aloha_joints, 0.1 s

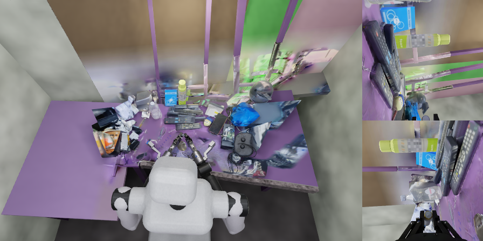R joints -11 13 -24 -97 97 1 2, 465 -18 108, 87 48 -9, -10 -2 -100, 13. L joints 11 5 20 -88 -87 8 -20, 465 14 106, 87 -49 8, -9 0 100, 31. Camera -127 -18 1342, 50 3 -87, 5 -100 0
[0.200, 0.094, 0.344, -1.543, -1.513, 0.139, -0.346, 0.44, -0.196, 0.229, -0.426, -1.698, 1.701, 0.022, 0.040, 0.19]

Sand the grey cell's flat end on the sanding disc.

[0.194, 0.168, 0.352, -1.562, -1.544, 0.130, -0.342, 0.45, -0.190, 0.242, -0.431, -1.701, 1.679, 0.027, 0.029, 0.00]
